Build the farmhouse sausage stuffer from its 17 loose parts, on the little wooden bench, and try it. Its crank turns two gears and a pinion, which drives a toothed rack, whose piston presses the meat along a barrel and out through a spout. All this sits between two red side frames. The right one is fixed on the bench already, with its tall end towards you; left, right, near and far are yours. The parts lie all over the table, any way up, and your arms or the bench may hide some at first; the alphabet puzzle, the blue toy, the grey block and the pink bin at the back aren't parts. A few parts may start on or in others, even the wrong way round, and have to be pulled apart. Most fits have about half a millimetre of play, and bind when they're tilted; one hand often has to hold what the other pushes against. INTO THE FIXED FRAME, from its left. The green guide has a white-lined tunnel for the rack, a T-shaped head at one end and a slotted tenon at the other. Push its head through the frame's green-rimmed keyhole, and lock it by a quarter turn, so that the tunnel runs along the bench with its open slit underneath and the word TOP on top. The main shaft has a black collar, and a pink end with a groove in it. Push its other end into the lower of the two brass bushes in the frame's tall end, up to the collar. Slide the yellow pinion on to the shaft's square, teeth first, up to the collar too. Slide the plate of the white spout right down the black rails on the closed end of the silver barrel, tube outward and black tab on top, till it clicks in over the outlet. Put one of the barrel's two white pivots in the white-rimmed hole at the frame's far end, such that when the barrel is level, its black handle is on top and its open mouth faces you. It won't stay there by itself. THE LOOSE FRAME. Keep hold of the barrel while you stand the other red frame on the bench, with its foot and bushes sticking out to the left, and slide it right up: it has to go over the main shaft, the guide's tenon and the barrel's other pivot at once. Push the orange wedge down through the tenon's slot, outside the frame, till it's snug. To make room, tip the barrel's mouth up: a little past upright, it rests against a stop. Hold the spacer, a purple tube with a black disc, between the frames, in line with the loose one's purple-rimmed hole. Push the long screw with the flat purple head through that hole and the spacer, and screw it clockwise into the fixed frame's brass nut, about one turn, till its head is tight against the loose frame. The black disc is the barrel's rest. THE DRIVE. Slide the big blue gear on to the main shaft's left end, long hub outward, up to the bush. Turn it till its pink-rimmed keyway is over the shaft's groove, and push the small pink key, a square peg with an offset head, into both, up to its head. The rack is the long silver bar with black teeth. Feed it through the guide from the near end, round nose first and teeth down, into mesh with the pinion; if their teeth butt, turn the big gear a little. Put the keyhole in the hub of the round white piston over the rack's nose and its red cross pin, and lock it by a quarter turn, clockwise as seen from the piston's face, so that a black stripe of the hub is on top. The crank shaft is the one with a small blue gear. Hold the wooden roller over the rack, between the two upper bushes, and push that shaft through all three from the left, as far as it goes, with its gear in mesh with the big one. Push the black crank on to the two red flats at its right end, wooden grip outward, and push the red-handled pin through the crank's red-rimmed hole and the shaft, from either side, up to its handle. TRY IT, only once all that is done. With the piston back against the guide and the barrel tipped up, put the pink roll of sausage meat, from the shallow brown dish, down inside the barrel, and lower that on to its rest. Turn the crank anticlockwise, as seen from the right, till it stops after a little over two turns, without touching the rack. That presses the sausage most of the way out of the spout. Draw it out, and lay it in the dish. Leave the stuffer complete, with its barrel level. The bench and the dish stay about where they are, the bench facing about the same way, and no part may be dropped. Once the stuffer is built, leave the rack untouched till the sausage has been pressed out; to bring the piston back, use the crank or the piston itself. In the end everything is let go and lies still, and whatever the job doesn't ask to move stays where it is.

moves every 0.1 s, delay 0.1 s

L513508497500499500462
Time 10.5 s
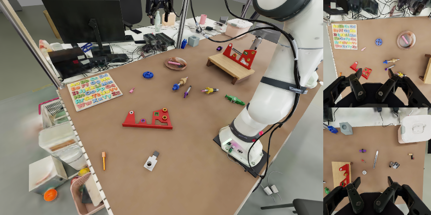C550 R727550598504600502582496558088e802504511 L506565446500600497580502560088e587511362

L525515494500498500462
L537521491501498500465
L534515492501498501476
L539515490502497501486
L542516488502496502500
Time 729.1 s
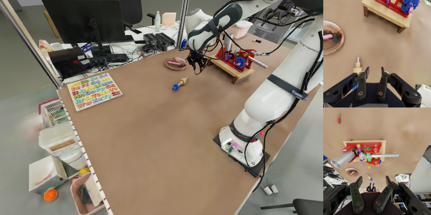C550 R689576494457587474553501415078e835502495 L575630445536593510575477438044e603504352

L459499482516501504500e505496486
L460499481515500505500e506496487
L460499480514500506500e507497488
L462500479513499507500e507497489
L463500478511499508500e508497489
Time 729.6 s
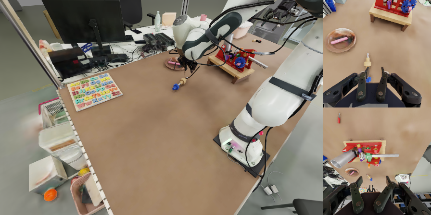C550 R689576494457587474553501415078e835502495 L559630441537589528574490433044e601503349

L465501477510498509500e508497490
L468500477509498509500e509497491
L470500477508498509500e510497491
L473500477507498509500e510497492
L475501477506498509500e510497492
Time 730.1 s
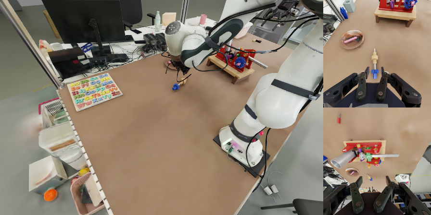C550 R689576494457587474553501415078e835502495 L546630436531586540574504433044e600503347

L478501478504498508500e510497493
L481501479503498508500e510497494
L484501481502498508500e510497494
L487501483502498507500e511497495
L490501484501498506500e511498495
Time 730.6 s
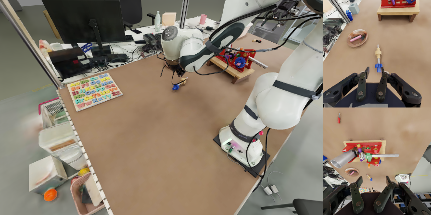C550 R689576494457587474553501415078e835502495 L538630432526585546574513434044e599503346

L493501486500497505500e511498496
L495501487499497505500e511498496
L497500489499498504500
L498500490499498504500
L498500490499498504500
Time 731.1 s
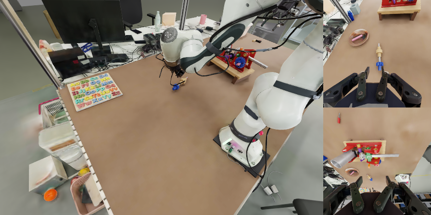C550 R689576494457587474553501415078e835502495 L536630430525584548574515434044e599503346

L498501490499498504500
L499501490499498504500
L499501490499497504500
L498501490499497503500
L498501490499498504500
L498500490498498504500
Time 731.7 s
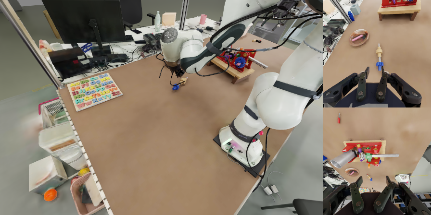C550 R689576494457587474553500415078e835502495 L536630430525584548574516435044e600503346

L498501490498498504500
L498501490498498503500
L498501490498498503500
L498501490498498503500
L498501490498498503500e510498497
L498501490498498503500e510498497
L499501491498498503500e509498497
L499501491499498503500e509498497
L499501492499498503500
L499501493499498503500
L499500493499498503500
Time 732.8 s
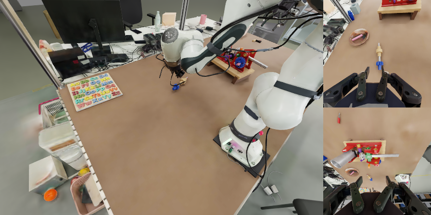C550 R689576494457587474553500415078e835502495 L536630429524585548574516435044e600503346

L499500494499498503500
L499500494499498502500
L500500494499498502500
L500500494
L500500494
L500500494
L500500494
L500500495
L500500496
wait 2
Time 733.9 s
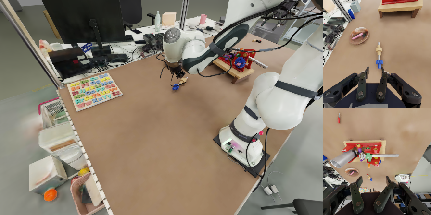C550 R689576494457587474553500415078e835502495 L536630428522585547575517436044e602502345

hold
hold
hold
hold
hold
hold
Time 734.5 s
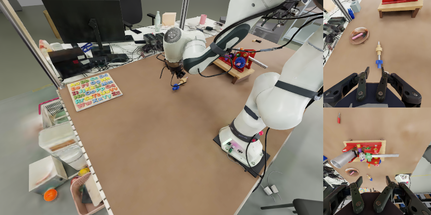C550 R689576494457587474553500415078e835502495 L536630427521585547575517436044e602502345

L500516501
L499531501
L500542501
L500538502
L499536503
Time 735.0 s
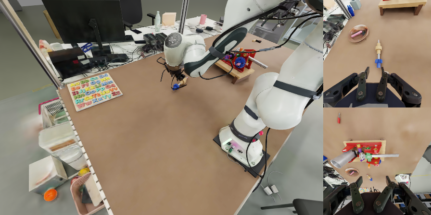C550 R689576494457587474553500415078e835502495 L536637427520586547576517437044e599503346

L498530504
L497527505501503501500
L497523506501503501500
L497520507502503500500
L497516508502502500500
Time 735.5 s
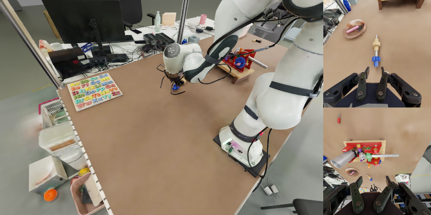C550 R689576494457587474553500415078e835502495 L537647426520586546576516437044e591505349

L496514509502502500500
L495512510502502500500
L495512510502502500500
L495512510502503501500
L496510510502503501500
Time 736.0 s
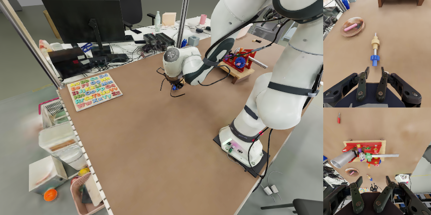C550 R689576494457587474553500415078e835502495 L537651425521586546576515437044e588507351

L496507511502502500500
L496504511502502500500
L496503510502502500500
L496502510502502501500
L496502510502502501500
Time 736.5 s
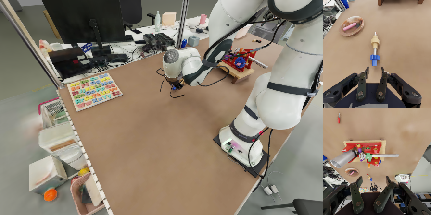C550 R689576494457587474553500415078e835502495 L537652425521586546576515437044e586507351

L497502510502502500500
L497502509502502500500
L497502509502502500500
L497502509502502500500
L497502509502502500500
L497502509502502500500
L497502508
L497502505
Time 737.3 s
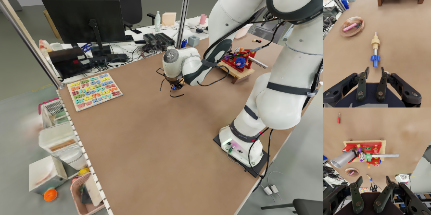C550 R689576494457587474553500415078e835502495 L537652427521586546575516436044e586508352

L497502502
L497501500
L498500499
hold
L500499498
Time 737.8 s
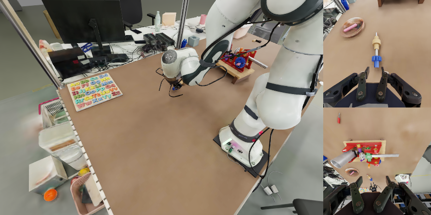C550 R689576494457587474553500415078e835502495 L536653428521586547575517436044e584509352

L500498498
L500498498
L500498498
L501498498
L501499498
L501499498
L501503501496499495500
L502507504492499491500
L505514508491499489500
L507518510492499489500
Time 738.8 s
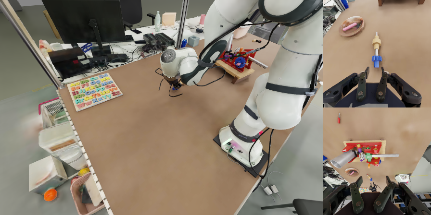C550 R689576494457587474553500415078e835502495 L536654429523586545575513436044e582509353

L508520509493499490500
L508517506494499492500
L507514504495500494500
L506511502496500495500
L506509501496500496500
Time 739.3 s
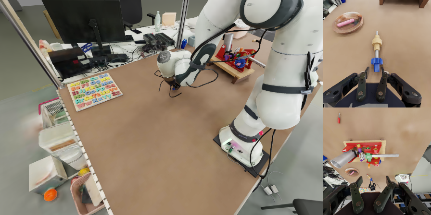C550 R689576494457587474553500415078e835502495 L538660433530586541577504436044e576514356

L505508500496500497500
L504506499496500498500
L504506499496500498500
L504507499496500499500
L503506499496500499500
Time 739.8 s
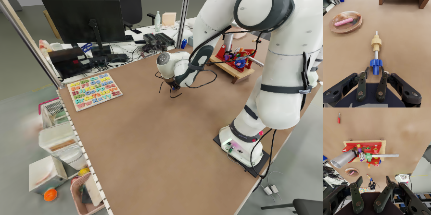C550 R689576494457587474553500415078e835502495 L539663434532586541577502436044e573515357

L501505498496500500500
L500503497496499500500
L499502497496499500500
L500502497496499500500
L500502497496499500460
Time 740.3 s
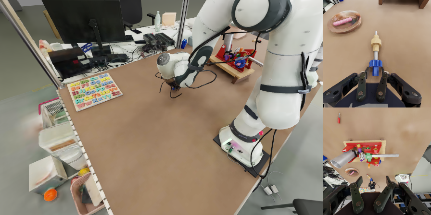C550 R689576494457587474553500415078e835502495 L540664434532586541576502436044e573516358

L500502497496499500460
L500502496496500500460
L500502496496500500470
L500501497497500500479
L500501496497499499480
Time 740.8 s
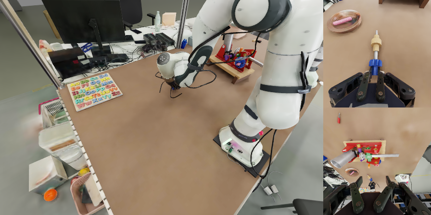C550 R689576494457587474553500415078e835502495 L540664435532586540576502436021e573516358

L501502496497499499480
L501502496
L501501496
L500501496
L500501496
L500501496
L500501496
L500501496
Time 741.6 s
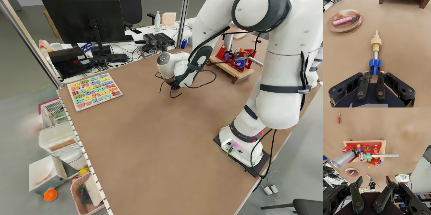C550 R689576494457587474553500415078e835502495 L540664435532586540577501436021e573516358

L501501496
L501501496
L501501496
L501501496
L501501496
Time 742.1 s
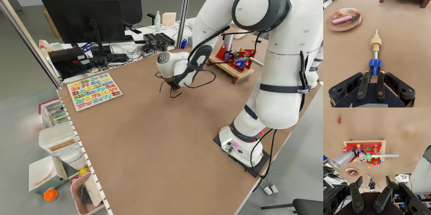C550 R689576494457587474553500415078e835502495 L539664435532587539577500436021e573516359

L501501496
L501501496
L501501496
L501501496
L501501496
L501501496
L502501496
L502501497
L502501497
L502501497
L502494498502501498490
L503486498504501497490
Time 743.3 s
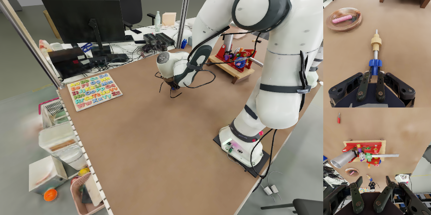C550 R689576494457587474553500415078e835502495 L539664434532587538577500436021e573516358

L503472498506501496490
L502458500507501495490
L502446503509501495490
L501439505510501496490
L502450506508501498490
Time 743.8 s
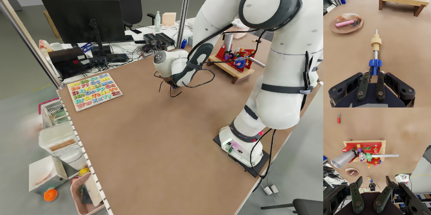C550 R689576494457587474553500415078e835502495 L539657432537583541577497436021e575514356

L503464506506500499490
L505478506505500499490
L506485505504500499490
L506488505504499499490
L505488505504499499490
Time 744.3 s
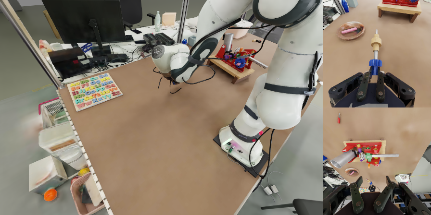C550 R689576494457587474553500415078e835502495 L538650433538582543576498436021e580510353

L505488505504499499490
L505488505504499499490
L505488505504499499490
L505488505504499499490
L504488505504500500490
L504490503503501501490
L503494502
L503497501
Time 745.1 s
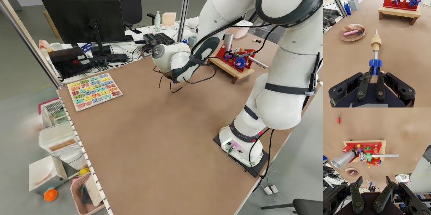C550 R689576494457587474553500415078e835502495 L539647434539580545577498437021e581510352

L503498501
L502498501
L502498501
L501498501
L502498501
L502498501
L502498502
L502498502
L501498502
L501498502
L507476508
L513454515500502501490
L518435521499502502490
L520424524498502503490
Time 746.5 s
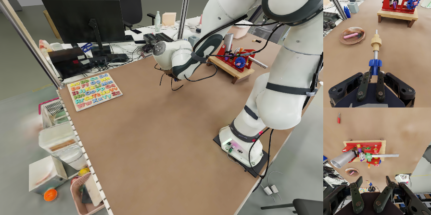C550 R689576494457587474553500415078e835502495 L541641436540580546576499435021e585508351

L521422523497502503490
L521424522496503503490
L522429523495503503490
L523432524495503503490
L528438528495503503490
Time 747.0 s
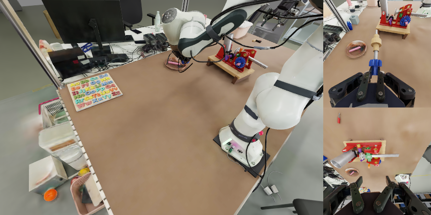C550 R689576494457587474553500415078e835502495 L550613445540581544574500433021e604502346

L533441531495503503490
L534455531495503503490
L534466530495503503490
L532476528496503503490
L521485520496502502490
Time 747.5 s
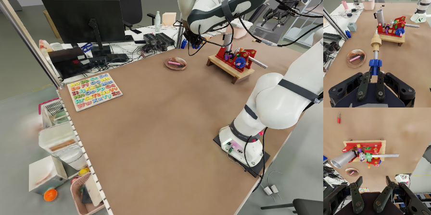C550 R689576494457587474553500415078e835502495 L565593455539583539571500430021e615501343

L522491520497502502490
L525494522497503502490
L532494526497503503490
L525495523497502503490
L526495524498502503490
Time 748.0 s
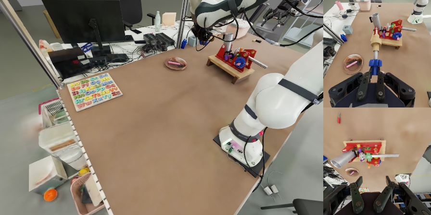C550 R689576494457587474553500415078e835502495 L577590461541584536568498426021e618501343

L527497524499501504490
L531497527499501504490
L523498524500501504490
L526497523500501504490
L528498523500501504490
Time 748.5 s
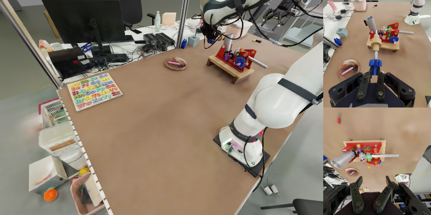C550 R689576494457587474553500415078e835502495 L591590467542585532564497424021e620501344

L534498525500501504490
L526498522501500504490
L528498521501500504490
L530498520502500503490
L536499521502501503490
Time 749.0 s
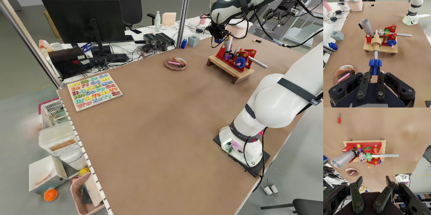C550 R689576494457587474553500415078e835502495 L604590471541586530562498421021e622502344

L529498519502500503490
L532498518502500502490
L534498517502500502490
L540497517503500502490
L532497516503499501490
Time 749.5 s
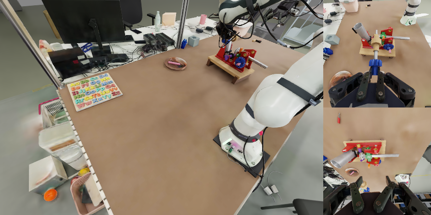C550 R689576494457587474553500415078e835502495 L618591473541587528559498419021e623502344

L535496515503499501490
L537495513503499500490
L543495513504500500490
L534495512504499500490
L536494511504499500490
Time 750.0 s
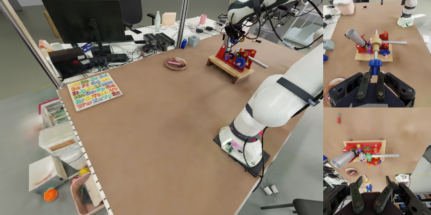C550 R689576494457587474553500415078e835502495 L633591475542587527556498417021e626502343

L538494510504499500490
L541495509504499500490
L535495509504499500490
L531495508504498500490
L526494508503498500490
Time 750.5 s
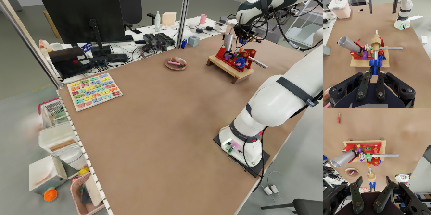C550 R689576494457587474553500415078e835502495 L647591475543586527553499416021e628502342

L523494508503498500490
L521494508503498499490
L518494509504498499490
L516494510504498499490
L514494510504497499490
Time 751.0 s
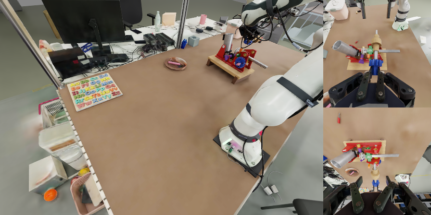C550 R689576494457587474553500415078e835502495 L654590474544586526552499415020e629502341

L513494509503497500490
L513494509503497500490
L513494509503498500490
L511493510504498500490
L508493510504498499490
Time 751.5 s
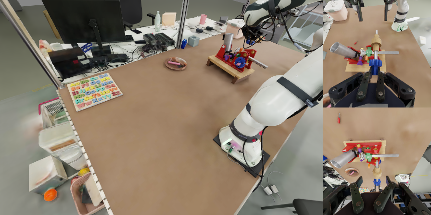C550 R689576494457587474553500415078e835502495 L658590473544586526552499415020e630503340

L505493511504497499490
L504494511503497499490
L503494510503497500490
L503494510503497500490
L503494510503497500490
L503494510503498500490
L503494510503498500490
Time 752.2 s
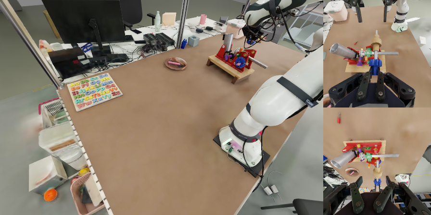C550 R689576494457587474553500415078e835502495 L659590474544586527552499415020e630503340

L504495509503498499490
L504495508502498499490
L504496508
L504496507
L504496507
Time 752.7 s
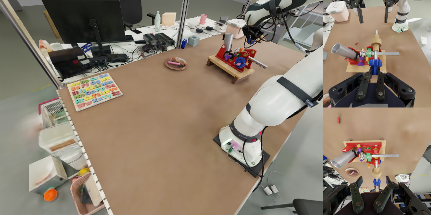C550 R689576494457587474553500415078e835502495 L659590474544586527553500415020e630503340

L504496507
L504496507
L504496507
L504496506
L503497505
L502498504
L502498504
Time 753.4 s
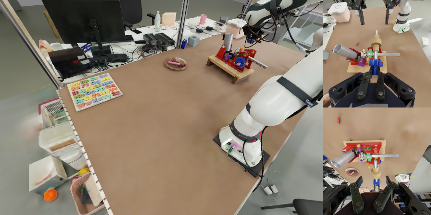C550 R689576494457587474553500415078e835502495 L659589475543585529554501416020e630503340

L502498503
L502498503
L502498503
L502498503
L502498503
L502498503
L501499503
L501500502
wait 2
